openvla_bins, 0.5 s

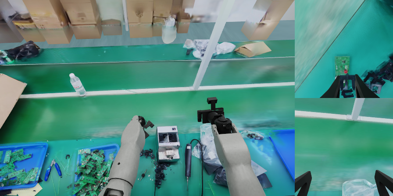R 342 76 841, 4 -25 97, 99 -11 -7, 89. L -44 268 954, 3 62 78, 67 56 -48, 21. Base. Camera 979, 0 -60 -80

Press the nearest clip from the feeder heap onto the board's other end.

128 128 128 128 128 128 253 116 131 139 132 123 134 30 128 128 128
